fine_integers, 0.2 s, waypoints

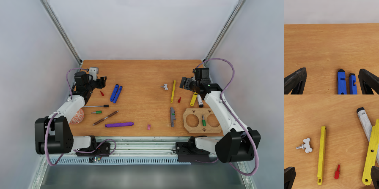R 355 -295 204, 66 -3 -75, -20 -97 -14, 92. L 415 277 194, 86 -23 -45, -20 -97 12, 67. Camera -107 4 858, 51 0 -86, 0 -100 0
35502,-29455,20363,-28627,3716,-10940,9240,41506,27747,19351,25067,-1636,15134,6737

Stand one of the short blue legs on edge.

35503,-29455,20364,-28627,3716,-10941,9240,41929,26360,16648,27066,-2142,12578,3616
